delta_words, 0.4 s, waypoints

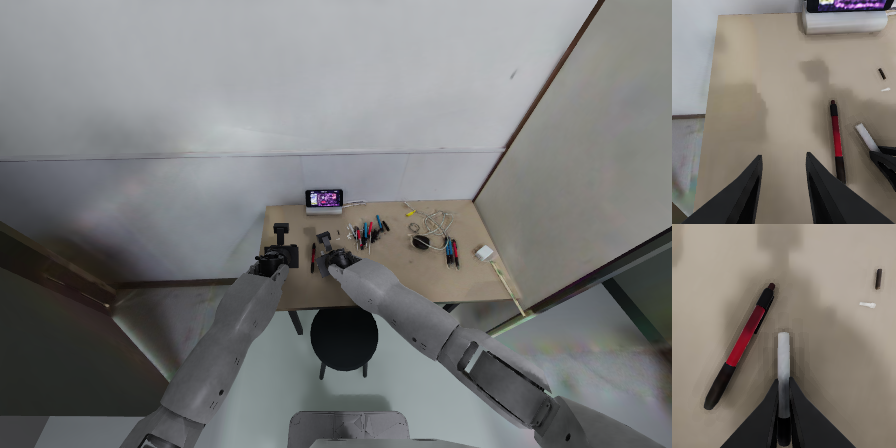R -27 824 453, -25 83 50, 90 2 43, 9. L -160 744 446, 1 74 68, 100 0 -1, 36. Base. Head 0 53. Camera 841, 0 80 60, 100 -1 0

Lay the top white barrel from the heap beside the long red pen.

R right 3 down 2 away 3 tipaway 0 close 9 L right 0 tipaway 0 open 1 B500500500
